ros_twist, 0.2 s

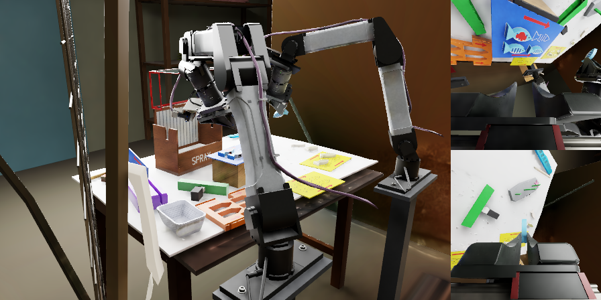R 389 -208 175, 54 -37 -75, 27 -77 58, 11. L 317 61 186, -13 -48 -87, 46 -81 38, 36. Camera -345 777 427, 68 -67 -31, -71 -71 -1

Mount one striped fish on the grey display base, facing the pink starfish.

right_twist: {linear: {x: 0.143, y: -0.107, z: -0.010}, angular: {x: 0.57, y: -0.52, z: -1.13}}
right_gripper: {position: 0.000}
left_twist: {linear: {x: -0.010, y: -0.035, z: -0.010}, angular: {x: -0.07, y: -0.37, z: -0.54}}
left_gripper: {position: 0.036}
